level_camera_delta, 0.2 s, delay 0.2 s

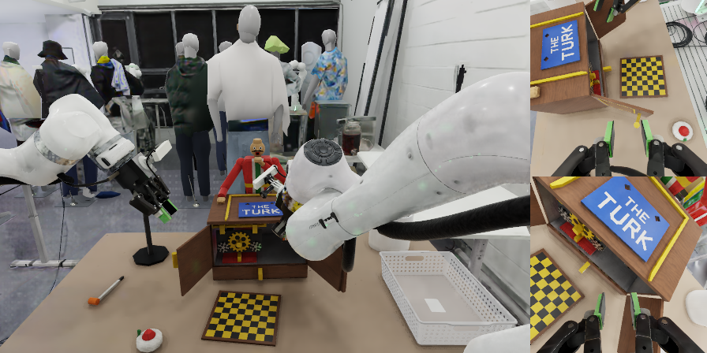R 54 417 790, -14 77 62, 68 -38 62, 37. L -244 363 766, 60 80 0, -8 6 -99, 37. Camera 623, 0 33 94, 100 1 0

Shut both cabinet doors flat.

R528491495487477490501 L476535502500534524499
